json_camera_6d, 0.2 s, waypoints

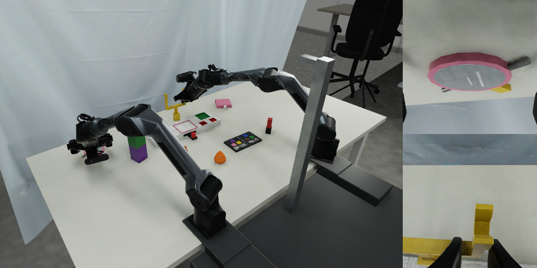R -75 -158 1340, -41 28 87, 82 -31 48, 20. L -438 51 1165, -25 24 94, -94 20 -29, 100. Camera 722, 0 -84 -54
{"right": {"position": [-0.075, -0.158, 1.340], "rotation": [-0.404, -0.909, 0.107, 0.820, -0.307, 0.482], "gripper": 0.020}, "left": {"position": [-0.438, 0.051, 1.165], "rotation": [0.256, 0.951, -0.175, -0.935, 0.197, -0.294], "gripper": 0.100}}

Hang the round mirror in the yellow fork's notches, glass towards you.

{"right": {"position": [-0.074, -0.163, 1.337], "rotation": [-0.404, -0.909, 0.106, 0.822, -0.310, 0.477], "gripper": 0.021}, "left": {"position": [-0.446, 0.062, 1.192], "rotation": [0.260, 0.950, -0.170, -0.931, 0.201, -0.304], "gripper": 0.100}}
